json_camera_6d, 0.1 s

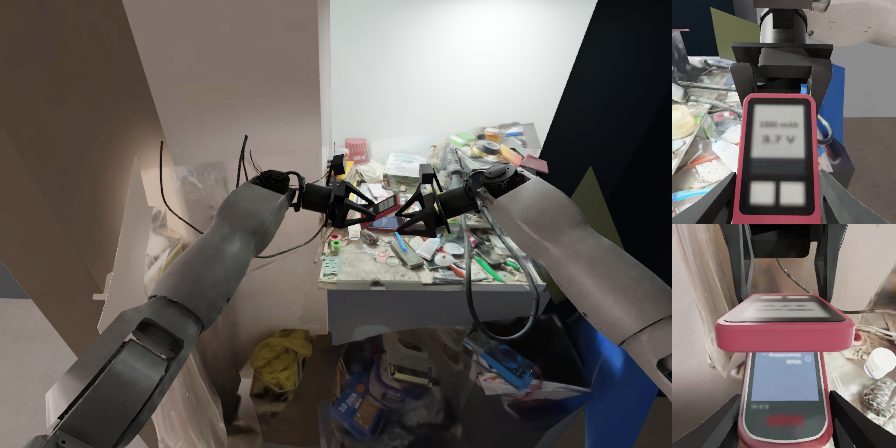R 144 -4 727, -87 35 34, 8 -59 81, 52. L 72 -29 715, 97 22 7, -7 59 -81, 51. Base. Camera 574, 0 -81 -58
{"right": {"position": [0.144, -0.004, 0.727], "rotation": [-0.478, -0.731, -0.486, 0.079, -0.587, 0.806], "gripper": 0.052}, "left": {"position": [0.072, -0.029, 0.715], "rotation": [0.213, -0.780, -0.588, -0.075, 0.587, -0.806], "gripper": 0.051}, "base": [0.000, 0.000, 0.000]}

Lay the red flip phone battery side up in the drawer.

{"right": {"position": [0.142, -0.004, 0.730], "rotation": [-0.569, -0.687, -0.452, 0.082, -0.594, 0.800], "gripper": 0.041}, "left": {"position": [0.073, -0.018, 0.725], "rotation": [0.315, -0.750, -0.581, -0.074, 0.591, -0.803], "gripper": 0.040}, "base": [0.000, 0.000, 0.000]}
